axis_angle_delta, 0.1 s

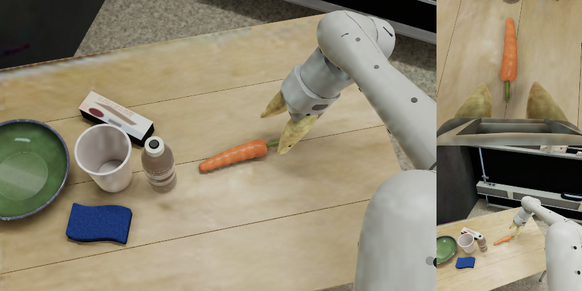R 661 -37 67, -20 40 -89, 90 43 0, 72. Camera 155 23 1071, 42 4 -91, 9 -100 0

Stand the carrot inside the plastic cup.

position: -0.1 0.3 -0.7; rotation: -0.32 -0.95 0.05 0.3; gripper: 7.3
